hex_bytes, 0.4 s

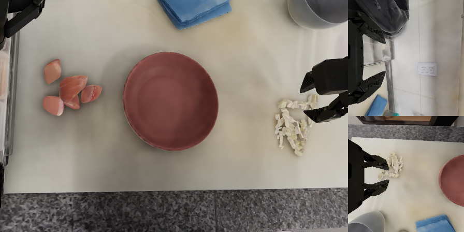R 519 657 190, 0 100 -1, -15 1 99, 37. L -61 527 337, 6 28 96, 100 2 -7, 95. Camera 716, 33 92 20, 94 -34 0

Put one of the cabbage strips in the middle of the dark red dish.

8037FD8578008008009F8800800800800800800000
